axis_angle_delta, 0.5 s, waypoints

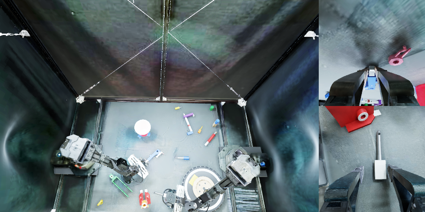R -211 -38 21, 14 68 -72, 98 -22 -1, 39. L -10 90 13, 35 -37 -86, 72 70 0, 9. Camera -213 27 1238, 44 -1 -90, 1 -100 2

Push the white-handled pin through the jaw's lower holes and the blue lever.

right position: 0.7 0.1 -0.6; rotation: -0.38 -0.13 -0.92 1.6; gripper: 3.8
left position: 0.0 0.0 0.0; rotation: 0.48 0.22 -0.85 0.1; gripper: 0.0
